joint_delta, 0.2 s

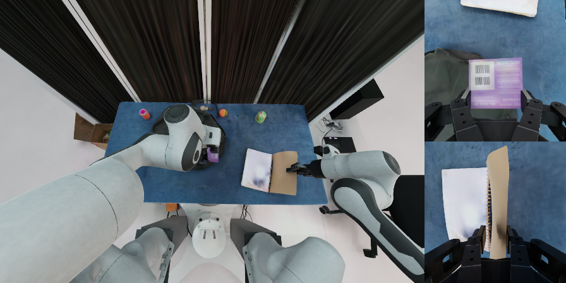R joints 47 -67 -91 -152 -54 120 -27, 341 -375 118, 8 41 -91, -18 -89 -42, 26. L joints -25 -7 -2 -148 -22 144 39, 399 21 171, -1 -23 -97, -100 6 0, 58. Camera 187 1 848, 36 0 -93, 4 -100 1

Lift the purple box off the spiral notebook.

R506551563466475511585495 L527455538465489473569460
